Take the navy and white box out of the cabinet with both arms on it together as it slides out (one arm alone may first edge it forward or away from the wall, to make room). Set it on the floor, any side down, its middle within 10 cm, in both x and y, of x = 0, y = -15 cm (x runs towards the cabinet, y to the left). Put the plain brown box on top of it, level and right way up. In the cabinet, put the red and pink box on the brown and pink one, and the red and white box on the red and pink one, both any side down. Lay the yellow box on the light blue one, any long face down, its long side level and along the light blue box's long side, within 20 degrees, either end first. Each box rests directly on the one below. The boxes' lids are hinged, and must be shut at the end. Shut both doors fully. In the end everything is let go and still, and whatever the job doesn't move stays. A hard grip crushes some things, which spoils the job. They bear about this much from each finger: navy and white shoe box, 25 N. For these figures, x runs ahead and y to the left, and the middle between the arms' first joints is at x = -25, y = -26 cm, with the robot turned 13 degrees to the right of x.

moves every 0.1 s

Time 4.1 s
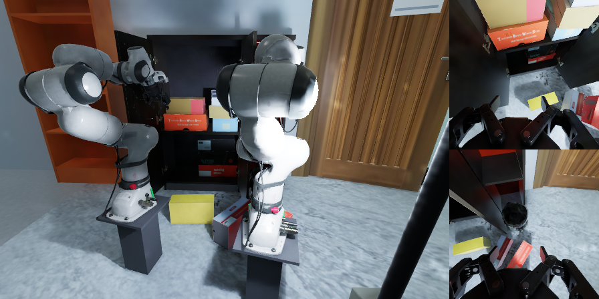C519 R577553509513589544596500473089e521507370 L407547560513586549596502472090e380508409

R487497496497500500500 L503494494497504502460
R475493492494499500500 L506488487493508504460
R467505496491499500500 L510497491491511505460
R464514503491499500500 L515506499490512505460
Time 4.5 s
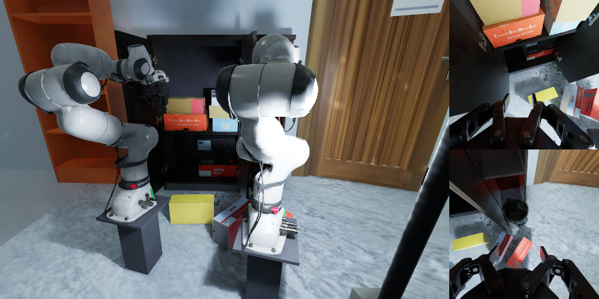C519 R572554508513591539597497474089e521506370 L408547557513589544594503466049e379507411

R465525509492500501500 L517518507490513505460
R474523509494500502500 L514518509491510504460
R476530511493500502500 L513521512491509504472
R477533514494500502500 L512521514492509504489
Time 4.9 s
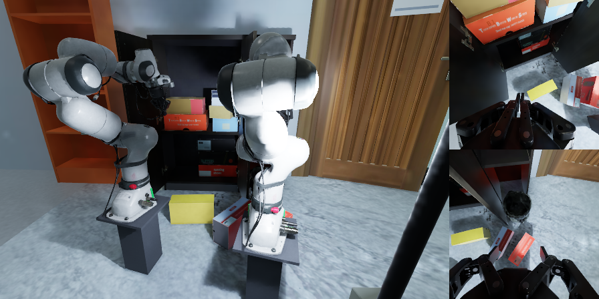C519 R565561509514594532597494476089e522503373 L412554558512593534590504457003e378501417

R475538517494500502500 L513524516492510504495
R479531515495501502500 L511518515494508503500
R478532515495501502500 L511520516494509503500
R476533515495500502500 L512521516494509503500
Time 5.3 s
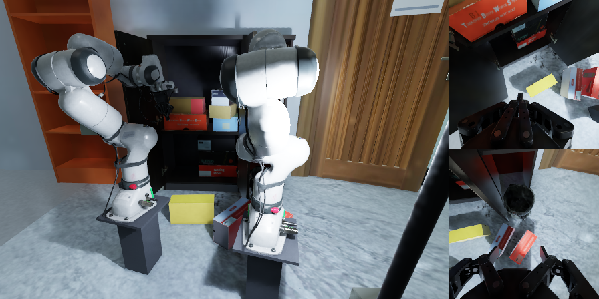C519 R560571513514596526597493477089e524498379 L415562560511596527586504450001e378494425

R473537516494500502500 L513525517493510503500
R477530513495500502500 L510519515495508503500
R475531513495500502500 L511520516494508503500
R473532513495501502500 L511522516494509503500
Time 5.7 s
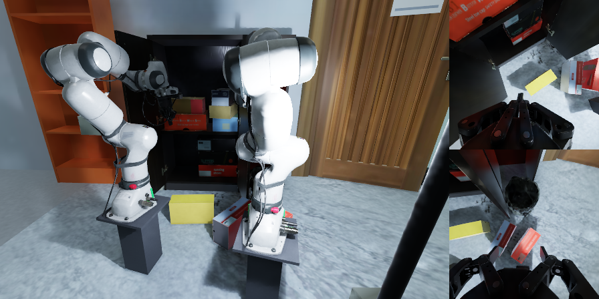C519 R554581516513597520597491478089e525492386 L418570563510598520582503443001e379489434

R470536514495501502500 L512525516493510503500
R475529512496501502500 L510520515495508502500
R473530511495500502500 L511521515494508502500
R470531511495500502500 L511523515494509502500
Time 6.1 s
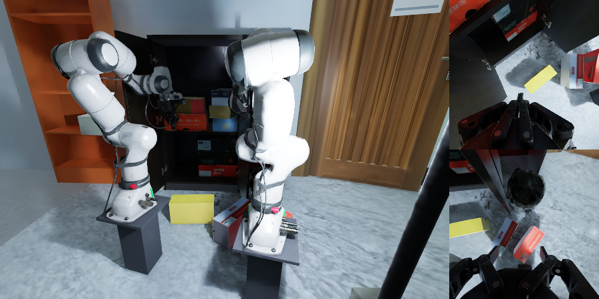C519 R548590518514598515597490479089e527487395 L421578565509599513577501436001e381485444

R466533512495500501500 L513526515493510503500
R471526511496501501500 L511520513495508502500
R468526510496501501500 L512521513495508502500
R466526510495500501500 L512522513494509501500
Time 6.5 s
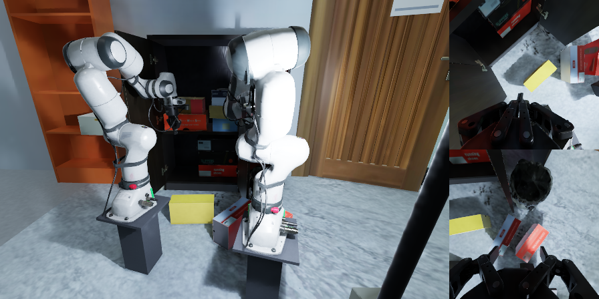C519 R540600519515598511597488481089e528484404 L423586567506600506572500430001e384481454

R462529511495500501500 L513525512494510501500
R468523510496500501500 L511520511495508500500
R466524509496500501500 L512522511495508500500
R465525508496500500500 L513523510494508500500
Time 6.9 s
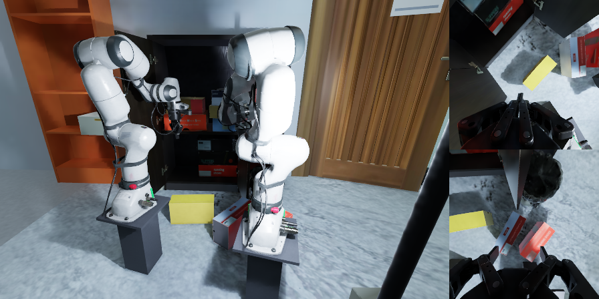C519 R531607520514599507598487482089e528481414 L425594568504600500566498425001e388480463

R461527508496500499500 L514526509493509500500
R469521507 L513520509495507500500
R469522509497499499500 L513522510495508500500
R469524510 L514525509495509500500
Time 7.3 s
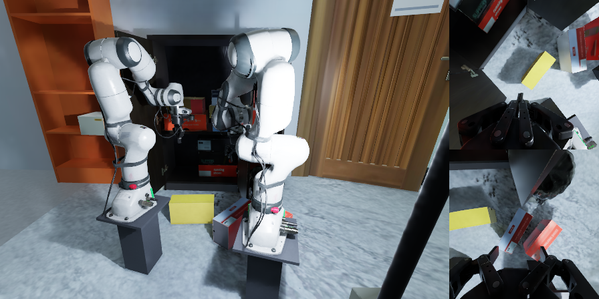C519 R521615521515599504598486483089e529480423 L428601569501600495559495420001e392479471

R466527511498499498500 L514529509494510499500
R473522509 L512523508495508499500
R471524510498499498500 L512526509494508500500
R470525513498498499500 L513529510494509500500
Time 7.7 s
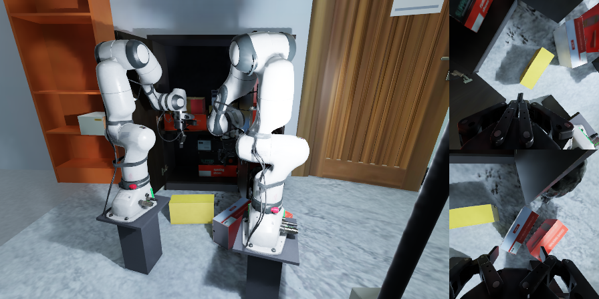C519 R512622521517599502598483486089e530480434 L430609569500599489552491415001e397480480

R466528514499498499500 L515533510493510500500
R472523512 L513527509495508499500
R469526513499499500500 L513531509495508500500
R468527515500498500500 L514534509494509500500
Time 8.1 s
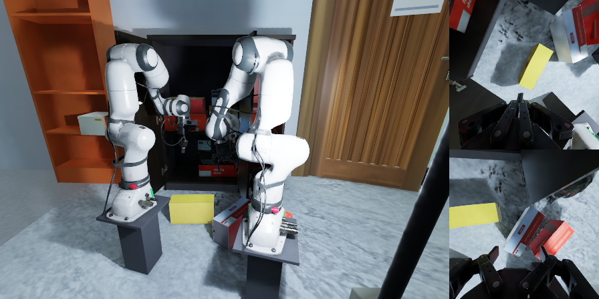C519 R504629523519598502598482488089e533482447 L432619569497599483544486411001e403482489

R463529516501497499500 L515539509494511500500
R468524513 L514531509495509499500
R465526511501498501500 L515534509495509499500
R466528512502497500500 L516536508494510499500
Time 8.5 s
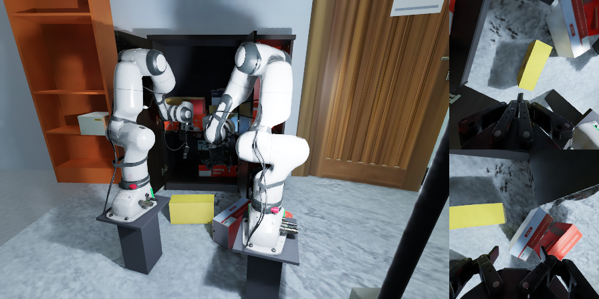C519 R495636525519598503598481491089e535486460 L434629570494597478536481408001e409486499

R464531513504497499500 L517540508493511499500
R471525510503498499500 L515532507495509499500
R470528509504498500500 L516534508495509499500
R469529510505497499500 L516535508494509498500
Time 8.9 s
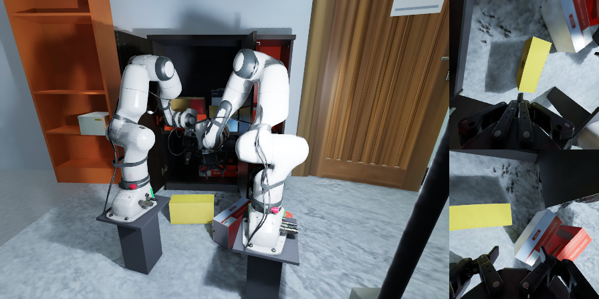C519 R486644526520598507598481494089e533492471 L437639570491596473526476407001e415491508

R467533510506497499500 L517538508494510498500
R472527508505497500500 L514530508495508498500
R471529507505497500500 L513532508495508498500
R470531507507497500500 L514533508494509497500
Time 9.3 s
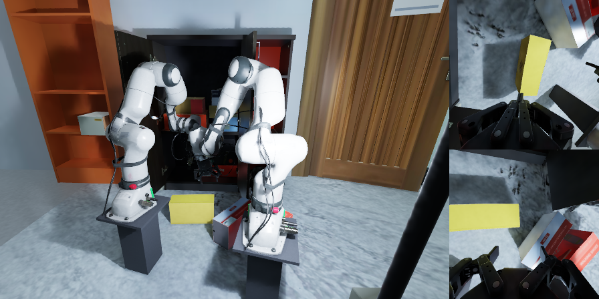C519 R478652527520597512598480496089e528498478 L440649571488594469517471406001e421498515

R467534507508497500500 L515536508493510496500
R473527505506498500500 L513529507494507497500
R471529504507498500500 L512530507494507497500
R471531506508497500500 L512531507494508497500
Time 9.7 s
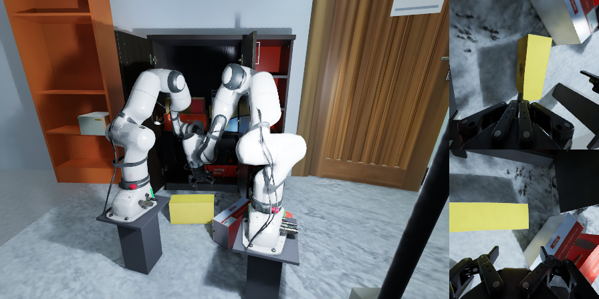C519 R470660526520596518598480498089e521504483 L443659572486593466509467406001e424505522

R470533506509497500500 L513531506493509496500
R474528504507498500500 L511526505494507497500
R476527504506498500500 L510524504494506497500
R480523507506498500500 L508521503495505497500
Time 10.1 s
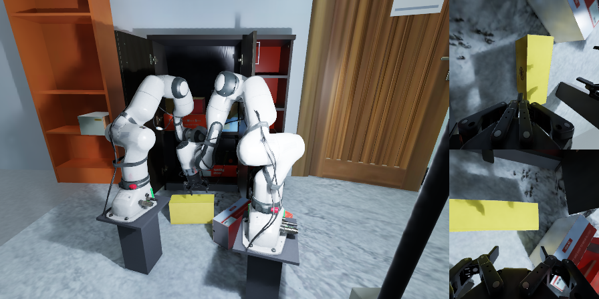C519 R463668525520595523598480499089e514511486 L445666572485592463502463407001e427512527

R484521509506498500500 L507518503495505497500
R486518508506499500500 L506515502496504498500
R488515508506499500500 L505512502496504498500
R490512507505499500500 L504509502496503498500
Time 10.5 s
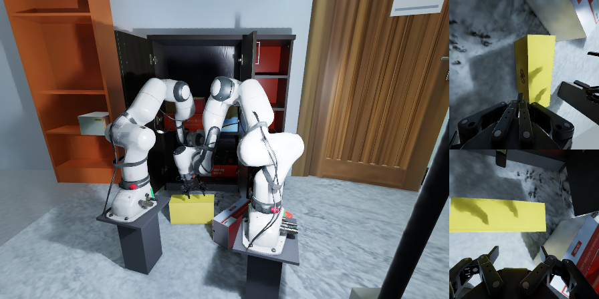C519 R459674526519594527598480500089e510516488 L447672572484591461497460408001e429517530

R492510507505499500500 L503507502497503499500
R493509507504499500500 L503506502497503499500
R493508507504499499500 L503506502497503499500
R493508506504499499500 L502506502497503499500
